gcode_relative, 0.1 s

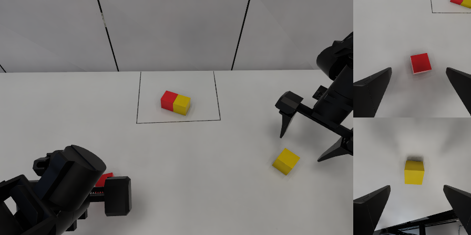R 339 -289 87, -23 26 -94, -68 -73 -4, 86. L 251 169 89, 59 0 -80, 2 -100 1, 86. Camera 73 -5 538, 62 0 -79, -2 -100 -1

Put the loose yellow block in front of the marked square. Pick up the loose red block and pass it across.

T1 G91 G1 X-0.9 Y0.1 Z-2.7 A0.2 B0.8 C-0.4 S86.0
T2 G91 G1 X-0.8 Y-1.6 Z-2.1
